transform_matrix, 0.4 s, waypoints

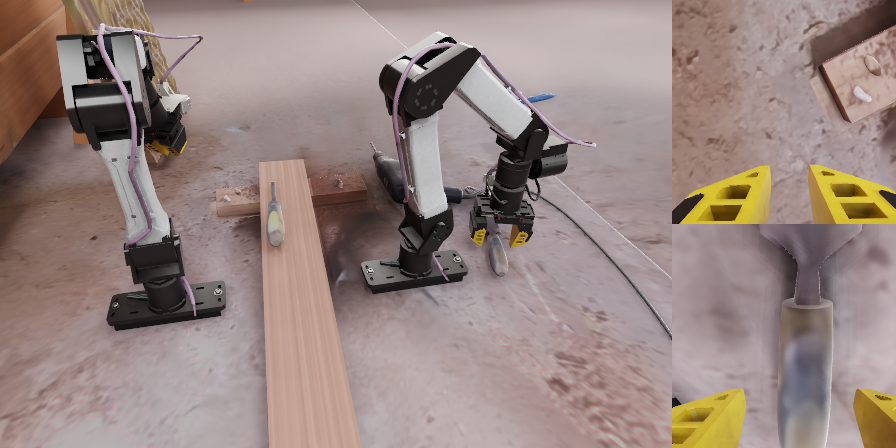R 29 -414 40, 0 0 -100, -32 -95 0, 57. L 315 222 168, 32 -16 -93, -43 -90 1, 20. Camera -666 57 632, 80 -16 -58, -20 -98 0
right matrix: 0.948 -0.317 -0.004 0.029 -0.317 -0.948 -0.002 -0.414 -0.003 0.004 -1.000 0.040; gripper: 0.057
left matrix: 0.845 -0.429 0.319 0.315 -0.398 -0.903 -0.160 0.222 0.357 0.008 -0.934 0.168; gripper: 0.020

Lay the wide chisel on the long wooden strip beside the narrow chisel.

right matrix: 0.944 -0.329 -0.004 0.030 -0.329 -0.944 0.000 -0.416 -0.004 0.002 -1.000 0.025; gripper: 0.058
left matrix: 0.845 -0.429 0.318 0.315 -0.398 -0.903 -0.162 0.221 0.357 0.010 -0.934 0.168; gripper: 0.021
